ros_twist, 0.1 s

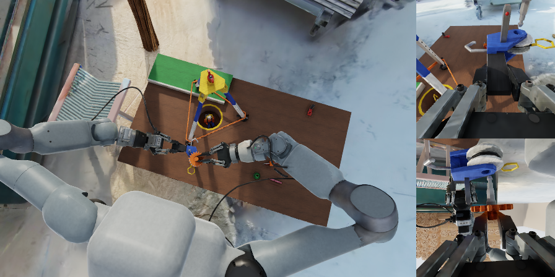R 282 7 462, -36 86 -35, -91 -41 -7, 14. L 315 88 384, 17 -91 -38, -99 -15 -7, 24. Camera 115 -83 1541, 23 7 -97, 30 -95 0

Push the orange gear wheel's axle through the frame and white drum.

right_twist: {linear: {x: 0.000, y: 0.000, z: 0.000}, angular: {x: 0.00, y: 0.00, z: 0.00}}
right_gripper: {position: 0.000}
left_twist: {linear: {x: 0.000, y: 0.000, z: 0.000}, angular: {x: 0.00, y: 0.00, z: 0.00}}
left_gripper: {position: 0.000}
